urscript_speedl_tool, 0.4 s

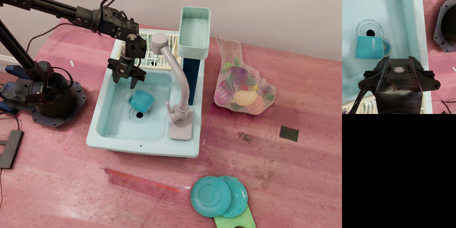R -118 549 422, -22 97 -5, -93 -20 30, 38. Camera 663, 0 87 50, 100 0 0

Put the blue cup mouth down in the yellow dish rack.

speedl(in_tool([0.066, -0.002, -0.005, 0.07, -0.69, -0.02]), a=5)
rq_move(14)
